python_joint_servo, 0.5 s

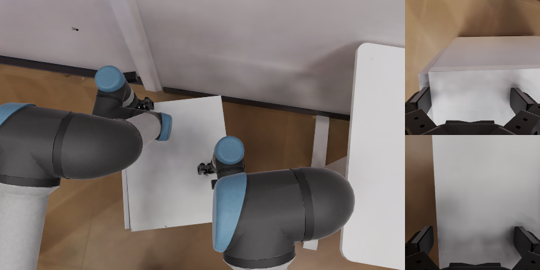R joints -165 -16 97 -168 -87 180, 500 40 -273, -7 4 -100, -27 96 5, 85. L joints -181 -12 81 -157 -94 -16, 652 360 -275, -3 -8 -100, 26 -96 7, 85. Camera 320 69 989, 23 4 -97, 16 -99 0
right.servo_j([-2.876, -0.274, 1.685, -2.924, -1.521, 3.135])
right.gripper.move(0.085)
left.servo_j([-3.153, -0.214, 1.411, -2.734, -1.646, -0.273])
left.gripper.move(0.085)

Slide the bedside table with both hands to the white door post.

right.servo_j([-2.881, -0.264, 1.682, -2.933, -1.507, 3.121])
left.servo_j([-3.152, -0.215, 1.418, -2.745, -1.648, -0.284])
